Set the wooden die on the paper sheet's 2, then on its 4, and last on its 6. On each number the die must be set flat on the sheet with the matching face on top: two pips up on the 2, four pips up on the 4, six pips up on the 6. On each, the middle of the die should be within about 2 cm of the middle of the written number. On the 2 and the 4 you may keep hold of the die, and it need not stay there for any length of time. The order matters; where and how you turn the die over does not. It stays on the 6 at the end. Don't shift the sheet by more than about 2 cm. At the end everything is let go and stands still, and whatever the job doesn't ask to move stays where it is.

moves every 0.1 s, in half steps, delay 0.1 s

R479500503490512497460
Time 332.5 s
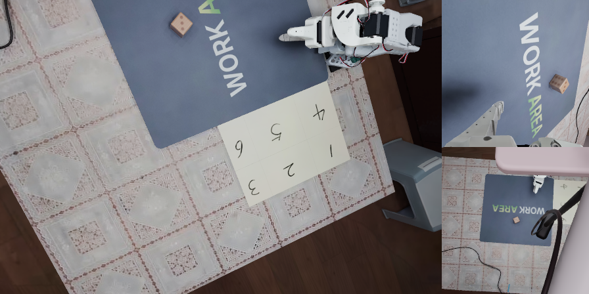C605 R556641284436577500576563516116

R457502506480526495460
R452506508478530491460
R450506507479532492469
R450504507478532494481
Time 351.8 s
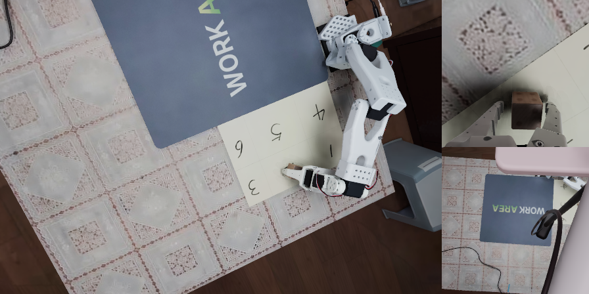C605 R576653217496600493597503477029

R496502503500502500491
R496502503500502500491
R496500503503500499491
R496502505
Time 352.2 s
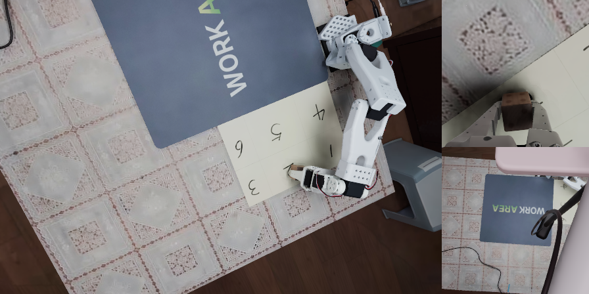C605 R576653217496600493597503478029

R496502503
R496502503
R496502503
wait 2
R498484499485500504490
R498468499470502507490
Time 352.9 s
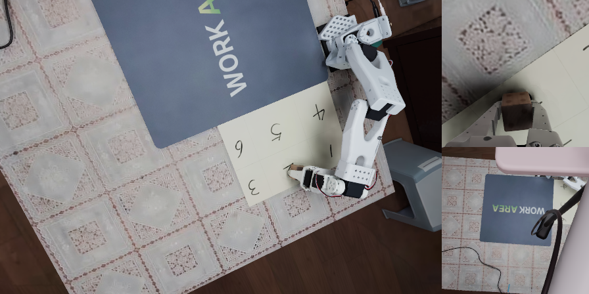C605 R576653217495600492597503477029

R494468504465504508490
R489476504467506508490
R481484506469508509490
R478490509467510508490
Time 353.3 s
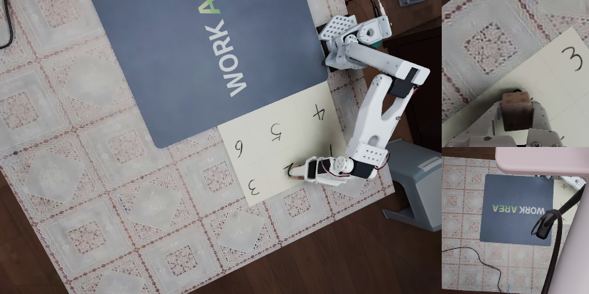C605 R573647217488593465596502473029

R472496513469514509490
R470498512471514510490
R468496511471516510490
R467496513471516510490
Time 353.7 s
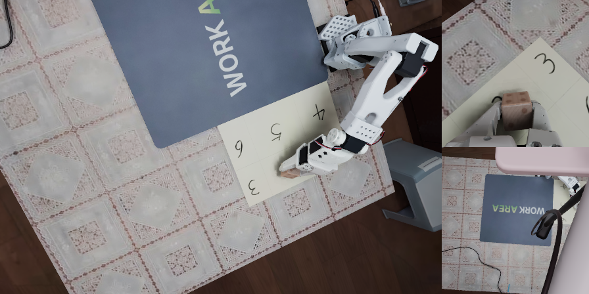C605 R566646219478583449593502464029

R467498513470514512490
R470498512472514513490
R472498513471514515490
R472496511468514516490
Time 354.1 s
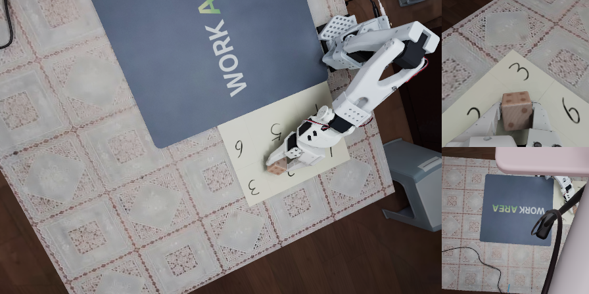C605 R559646222464568435589502453029

R478504509471510515490
R483512507472508515490
R493514505486504506490
R499512502487502505490
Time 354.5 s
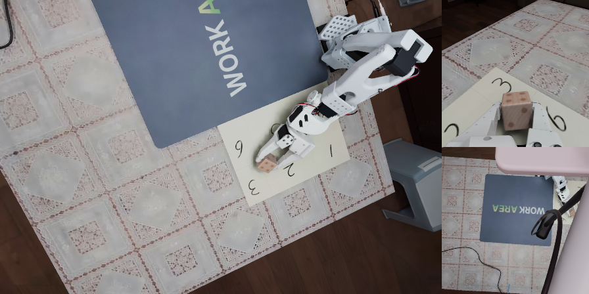C605 R554646223453548426585502447029

R500512500480500510490
R501518503485500508490
R500512500489500504490
R500508500486500506490
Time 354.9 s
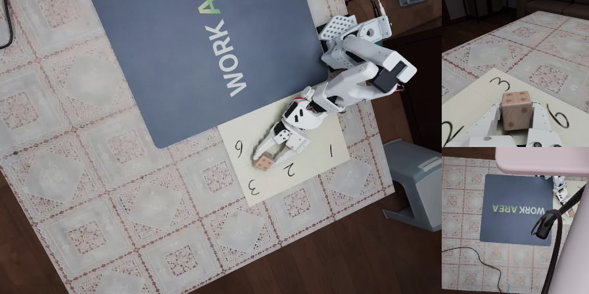C605 R554649224450536422585501447029

R502510501481500511490
R503514499481500511490
R502512501492500503527
R502508501501500498527
